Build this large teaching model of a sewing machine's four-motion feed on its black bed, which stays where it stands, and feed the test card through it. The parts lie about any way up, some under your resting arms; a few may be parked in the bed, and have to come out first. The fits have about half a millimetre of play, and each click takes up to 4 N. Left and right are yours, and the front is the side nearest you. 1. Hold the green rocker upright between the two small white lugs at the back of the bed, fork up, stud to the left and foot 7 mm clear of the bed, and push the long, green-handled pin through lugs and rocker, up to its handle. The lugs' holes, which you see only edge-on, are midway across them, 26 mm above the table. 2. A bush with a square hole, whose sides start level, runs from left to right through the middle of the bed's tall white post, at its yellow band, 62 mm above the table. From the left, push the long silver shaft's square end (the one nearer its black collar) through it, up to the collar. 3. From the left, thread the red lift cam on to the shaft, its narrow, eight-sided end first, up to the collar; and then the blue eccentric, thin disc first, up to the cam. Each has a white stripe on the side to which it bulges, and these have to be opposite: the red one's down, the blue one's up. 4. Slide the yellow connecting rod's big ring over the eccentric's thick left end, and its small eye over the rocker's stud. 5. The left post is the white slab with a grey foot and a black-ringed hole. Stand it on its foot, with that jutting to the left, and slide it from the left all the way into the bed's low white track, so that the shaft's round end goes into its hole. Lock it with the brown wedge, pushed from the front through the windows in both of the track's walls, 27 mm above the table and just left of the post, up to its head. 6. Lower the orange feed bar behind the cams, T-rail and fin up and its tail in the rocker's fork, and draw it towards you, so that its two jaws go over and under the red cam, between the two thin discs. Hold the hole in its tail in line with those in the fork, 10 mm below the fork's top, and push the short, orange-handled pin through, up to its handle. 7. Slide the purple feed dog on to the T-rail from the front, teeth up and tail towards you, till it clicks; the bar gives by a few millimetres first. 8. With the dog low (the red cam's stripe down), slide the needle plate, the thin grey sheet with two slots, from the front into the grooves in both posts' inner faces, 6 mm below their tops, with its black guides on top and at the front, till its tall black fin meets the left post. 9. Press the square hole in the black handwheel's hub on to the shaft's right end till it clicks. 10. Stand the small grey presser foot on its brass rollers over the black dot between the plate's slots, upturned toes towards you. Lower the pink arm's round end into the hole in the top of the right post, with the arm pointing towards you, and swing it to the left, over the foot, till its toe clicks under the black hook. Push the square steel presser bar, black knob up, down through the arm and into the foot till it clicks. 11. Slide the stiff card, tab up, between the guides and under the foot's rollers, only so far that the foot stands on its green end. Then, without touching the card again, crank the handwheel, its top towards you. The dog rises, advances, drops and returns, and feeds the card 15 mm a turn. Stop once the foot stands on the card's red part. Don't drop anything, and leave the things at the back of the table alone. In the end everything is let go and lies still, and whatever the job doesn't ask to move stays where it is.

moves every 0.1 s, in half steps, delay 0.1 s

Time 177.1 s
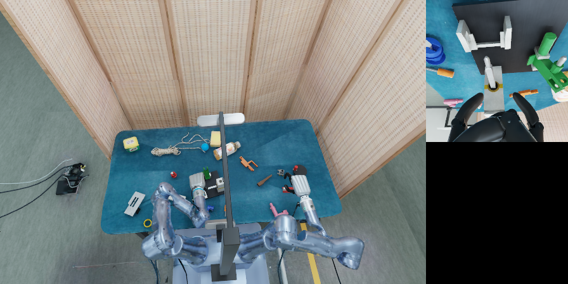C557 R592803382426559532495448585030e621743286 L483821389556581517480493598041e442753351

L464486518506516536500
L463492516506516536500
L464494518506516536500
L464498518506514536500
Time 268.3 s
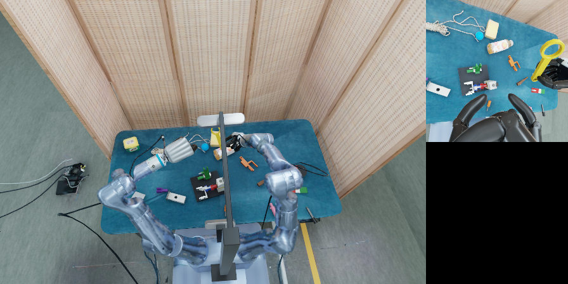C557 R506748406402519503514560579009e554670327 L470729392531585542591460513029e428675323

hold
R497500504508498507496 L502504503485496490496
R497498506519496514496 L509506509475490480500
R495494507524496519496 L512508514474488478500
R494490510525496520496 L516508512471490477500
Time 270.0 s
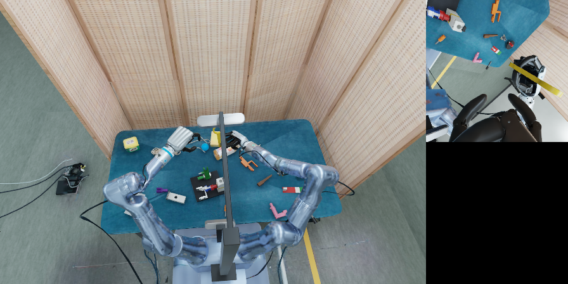C557 R505747408400492498496531595009e587681336 L479733399576565498546448572029e432674325

L515510510471490477500
L515512510471490477500
L515510510471488477500
L515510510471488477500e497498495
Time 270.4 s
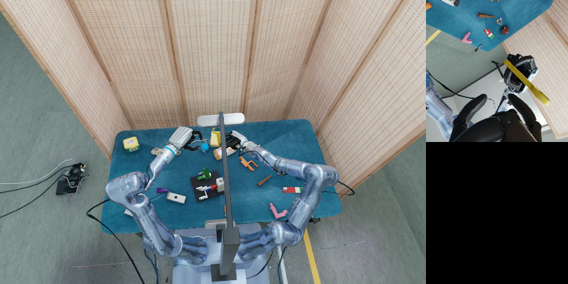C557 R505747408400492498495531595009e587681336 L482735402588547492529459586029e434673325

L515510510471490477500e495498496
L512508509471490477500
L511508512471488477500
L515508510471488477500
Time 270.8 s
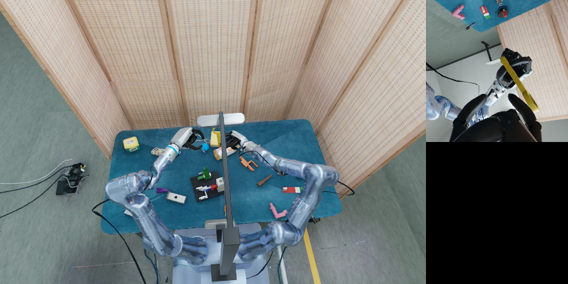C557 R505747408400492498495531595009e587681336 L484736404595531491518472594029e434673324

L515510510471490477500
L515512510471490477500
L515510510472490479500
L515510510470490480500
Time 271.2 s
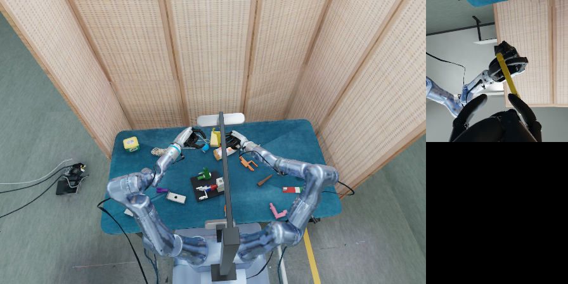C557 R505747408400492498495531595009e587681336 L487738406599510495505493600029e435673325

L515510510471490477500
L515510510471490477500
L515512510470490478500
L512512509470488480500
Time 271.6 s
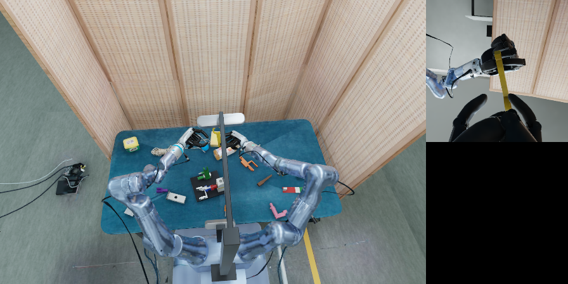C557 R505747408400492498495531595009e587681336 L489739408600494502499511599029e436673325

L515510506481492486500
L518506504488496491500
L518500504492498493500
L515502503493498495500
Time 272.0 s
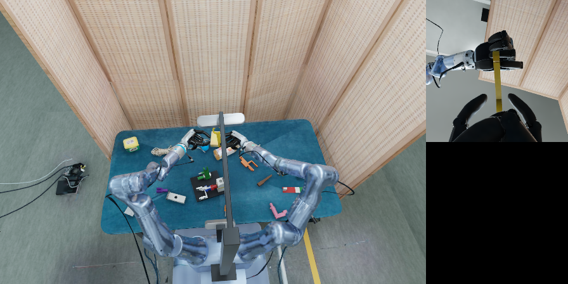C557 R505747408400492498495531595009e587681336 L492740410598485508495524597029e436673326

L515502503493498495500
L517502502492498493500
L513500502494498497500
L507502501
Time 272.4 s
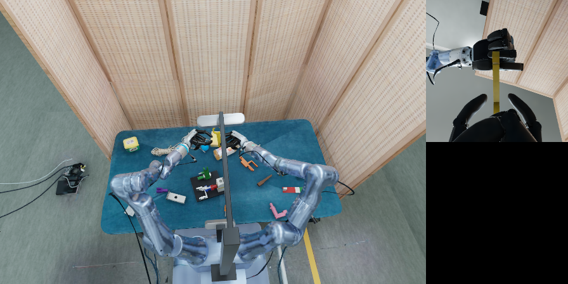C557 R505747408400492498495531595009e587681336 L495740411598481511495529595029e437673326

hold
hold
hold
L507502501
L512500500501502502500
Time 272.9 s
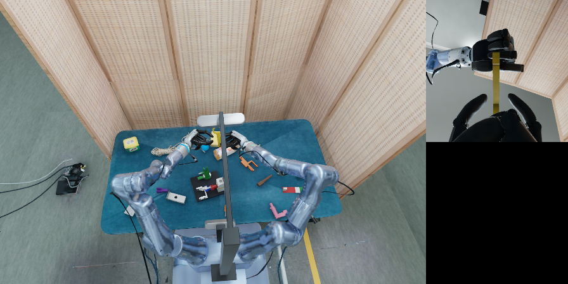C557 R505747408400492498495531595009e587681336 L495740411598481511494530595029e438673326

L516498500
L514498501500500504500
L514498501
L514498501500502504500
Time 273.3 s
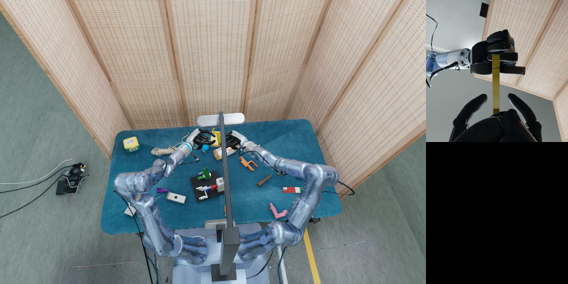C557 R505747408400492498495531595009e587681336 L498740411598483511494529595029e440672326

L516500500
L516500500
L515500498501500502500
L512498500
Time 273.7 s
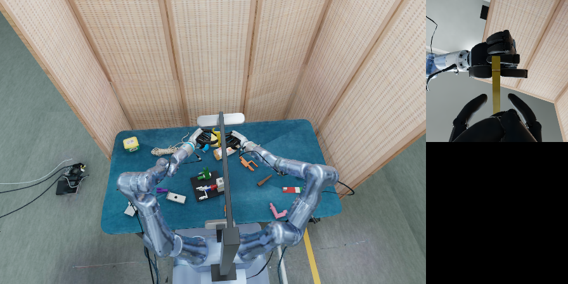C557 R505747408400492498495531595009e587681336 L501739411598485510495529596029e443672326

L513498499501500502500
L514498501
L512500500
L505500502
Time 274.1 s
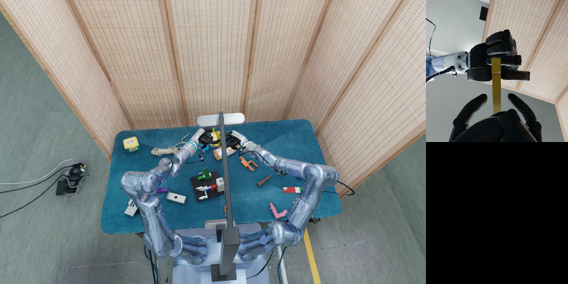C557 R505747408400492498495531595009e587681336 L503739411598486510494528596029e446671326

hold
hold
hold
hold
L502502499498500501471
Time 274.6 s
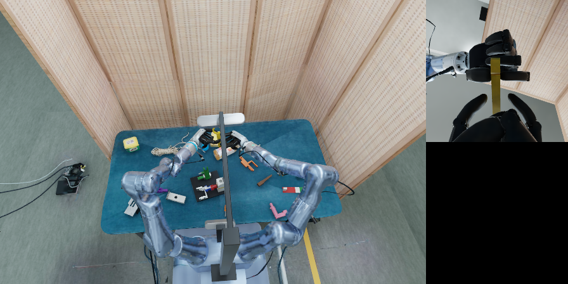C557 R505747408400492498495531595009e587681336 L504739411598486510494528596029e446671326

L502502499498500501471
L500500500500500500495
L500500500500502500495
L500500500500502500495
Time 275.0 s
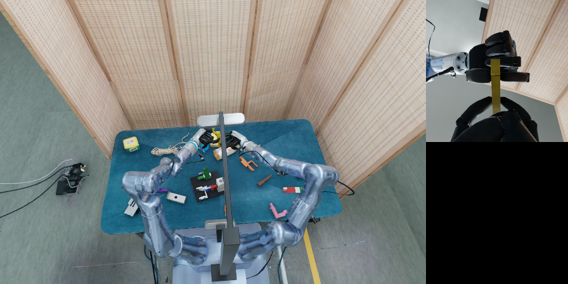C557 R505747408400492498495531595009e587681336 L504739411599486510494529596009e446671326

L499498498
hold
hold
hold
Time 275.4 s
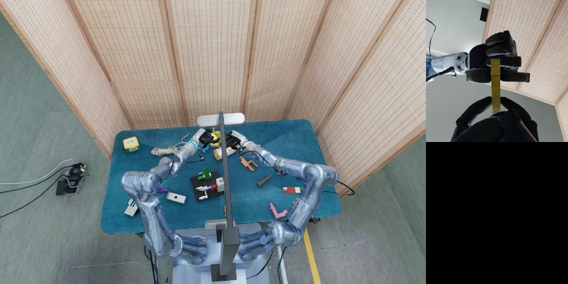C557 R504747408400492498495531595009e587681336 L504739411599486510495529596009e445671326

hold
R500500500500500500524
R501500502500500500524
R503500501500500500515
R502500499500500500505
hold
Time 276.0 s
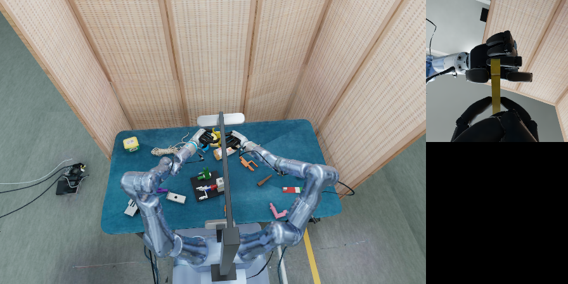C557 R505747408400492498495531595023e588681336 L504739411599486509495529596009e445671326

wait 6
R529502502
R558504502
R575516511503504494500
R571522516506504490500
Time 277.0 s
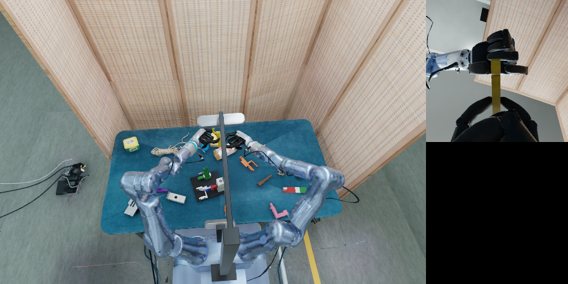C557 R512748409400493498496530595023e593683334 L504739411599486509495529596009e445671326

R566524516507504492500
R564530521508506489500
R562536525508508486500
R560538526508508486500
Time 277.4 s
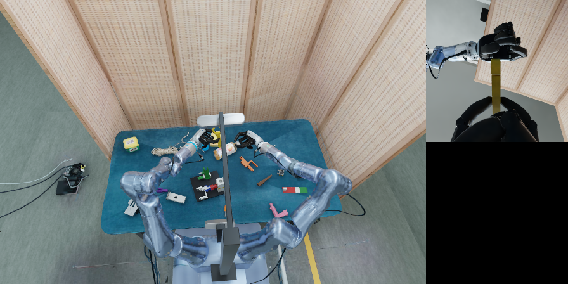C557 R525753412400500501501525597023e599686332 L504739411599486509495529596009e445671326

R543526520506506490500
R540526519506506490500 L495516498506504506495
R549532523509506488500 L490532494511510512495
R564540529510508485500 L483546491513514516495
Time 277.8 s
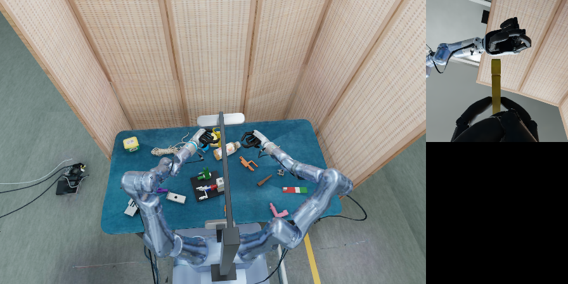C557 R536759417401509506508519598023e601689333 L503741411599490505497524597009e445672327

R543526520506506490500 L488532495508510510495
R542526518506506490500 L488530495508508510495
R552534519509506488500 L487536493512512514495
R564540524510508485500 L483544491511514517495
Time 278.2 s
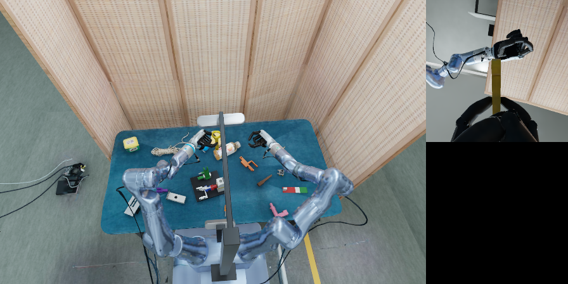C557 R545765422402517511513511598023e603692334 L501747409600498497504516599009e445675332

R541528516506504490500 L488532495506508510496
R543526511508504489500 L489530497508510510496
R556534506510504485500 L485536494512512514496
R566542507511506483500 L482544492513514516496
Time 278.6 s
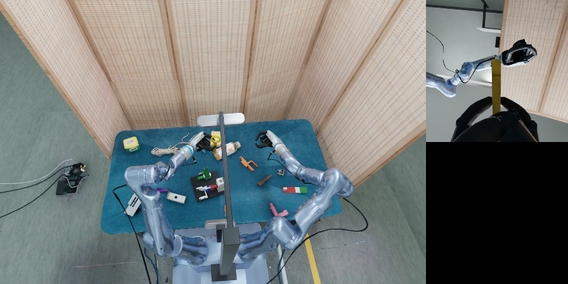C557 R554770424404524515516505599023e606696335 L499753408599506490509511599009e444678335

R546530504507504487500 L490530494508510510496
R544528501507502487500 L488530495508508510496
R555534497509502483500 L487536493511512512496
R568542494510504481500 L483544491510514515496
